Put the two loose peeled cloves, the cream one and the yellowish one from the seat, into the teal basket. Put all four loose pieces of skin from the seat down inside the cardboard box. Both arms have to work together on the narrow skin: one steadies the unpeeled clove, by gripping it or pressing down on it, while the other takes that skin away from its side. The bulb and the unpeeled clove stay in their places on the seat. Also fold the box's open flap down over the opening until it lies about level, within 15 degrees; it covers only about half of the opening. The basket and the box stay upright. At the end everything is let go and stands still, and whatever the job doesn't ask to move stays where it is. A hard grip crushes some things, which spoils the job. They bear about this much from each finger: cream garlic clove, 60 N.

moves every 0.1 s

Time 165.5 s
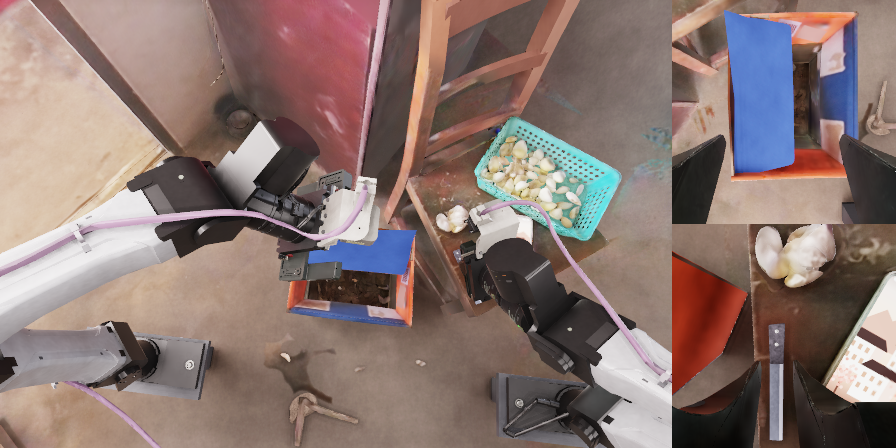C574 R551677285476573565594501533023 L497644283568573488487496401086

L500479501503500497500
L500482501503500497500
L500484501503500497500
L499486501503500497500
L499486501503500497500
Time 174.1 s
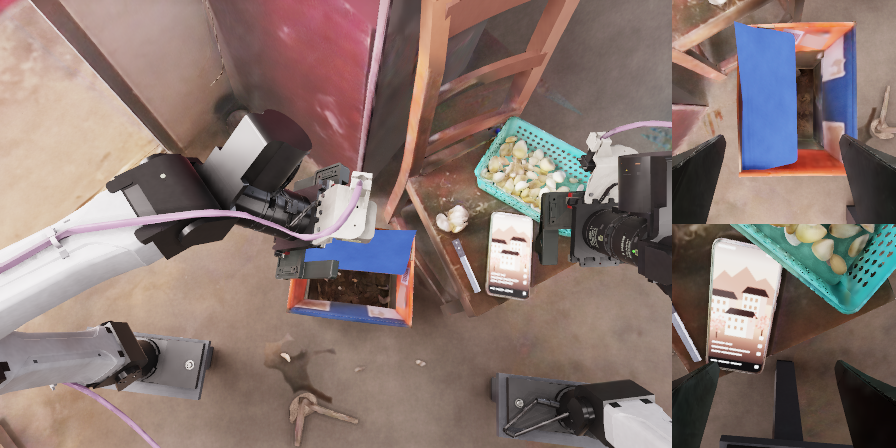C574 R584656289500590544600499503086 L497639284570571491487500401086

R497490504503500502500
R498494502
R498496501
R499497500
hold
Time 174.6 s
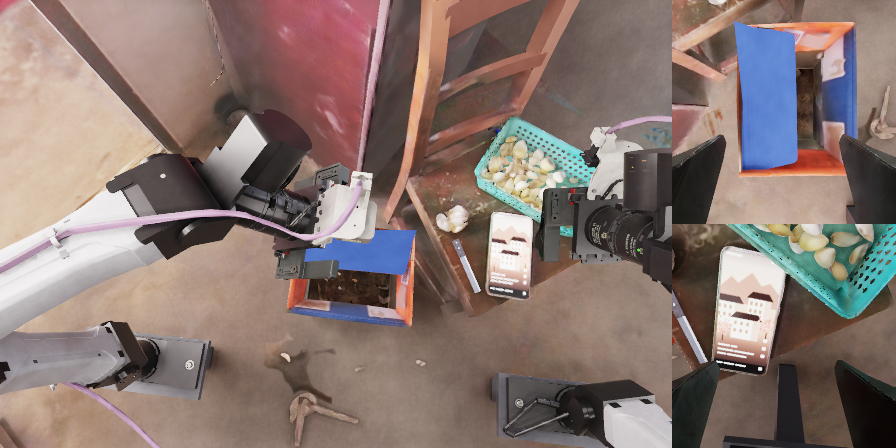C574 R583654289498589546600500503086 L497639284570571491487500401086

hold
hold
hold
hold
hold
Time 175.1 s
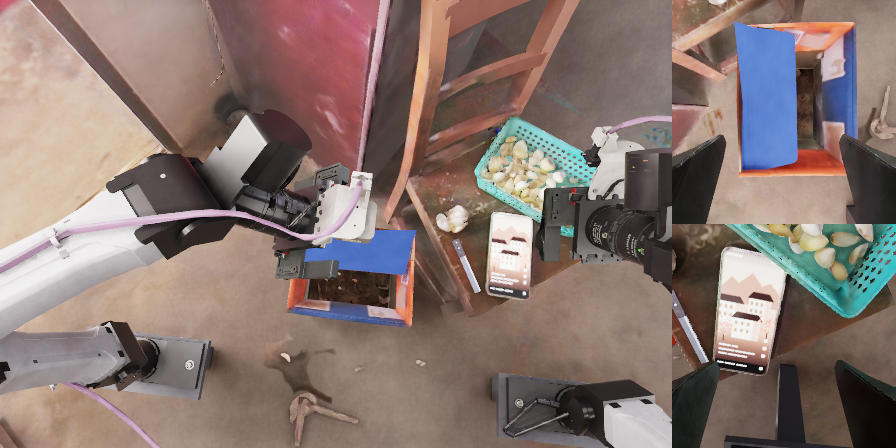C574 R583654289498589546600500503086 L497639284570571491487500401086

hold
hold
hold
hold
hold
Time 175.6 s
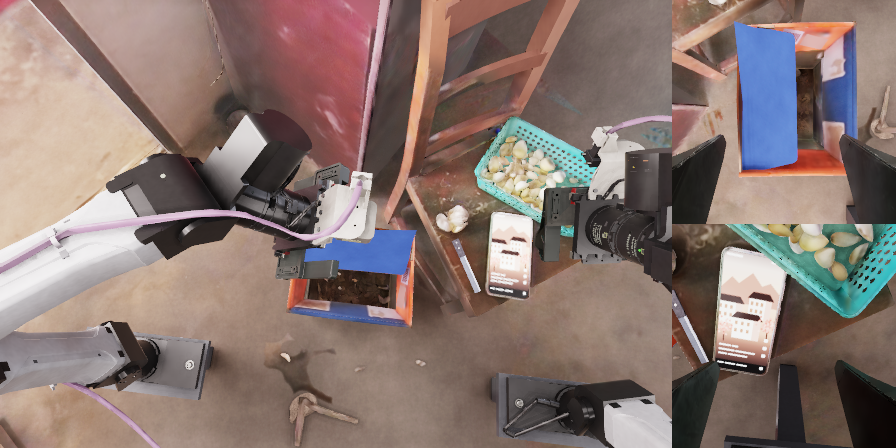C574 R583654289498589546600500503086 L497639284570571491487500401086

hold
hold
hold
hold
hold
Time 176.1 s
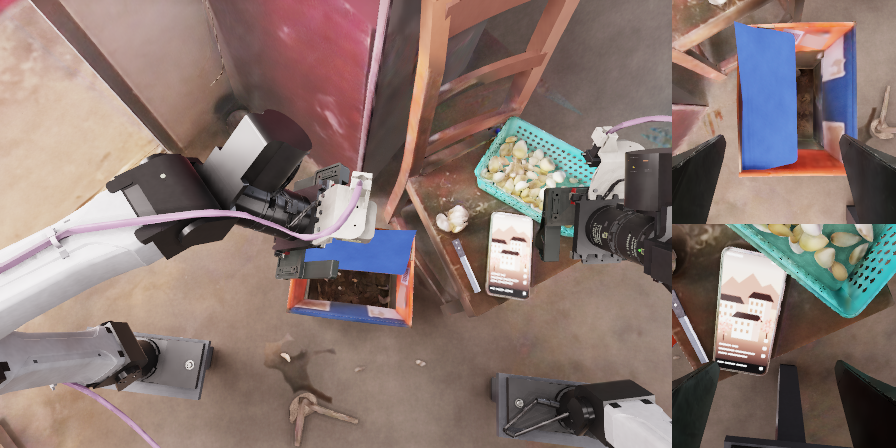C574 R583654289498589546600500503086 L497639284570571491487500401086

done
